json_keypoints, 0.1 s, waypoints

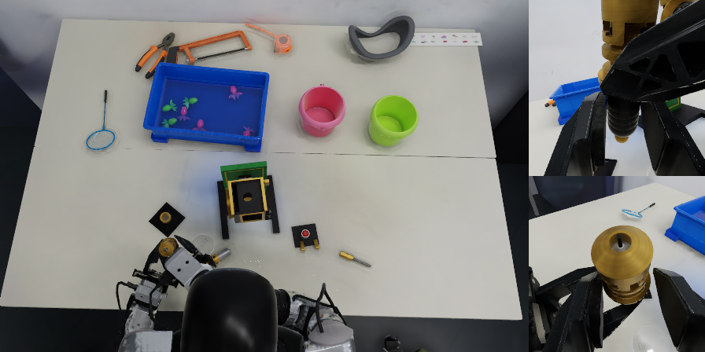R 204 157 161, 66 69 -30, 74 -67 9, 42. L 209 164 137, 90 -34 28, -29 -94 -19, 25. Camera 24 -32 1079, 35 0 -94, 2 -100 1
{"right": {"points": [124.8, 74.8, 197.4, 181.5, 177.8, 158.5, 227.0, 136.5, 164.4]}, "left": {"points": [101.4, 204.6, 103.5, 202.8, 143.2, 132.7, 215.9, 185.2, 141.3]}}

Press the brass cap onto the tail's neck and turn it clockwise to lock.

{"right": {"points": [121.4, 77.2, 202.2, 176.6, 182.2, 165.3, 224.3, 139.2, 170.6]}, "left": {"points": [108.9, 230.3, 95.7, 216.9, 187.8, 127.6, 221.8, 207.0, 130.2]}}
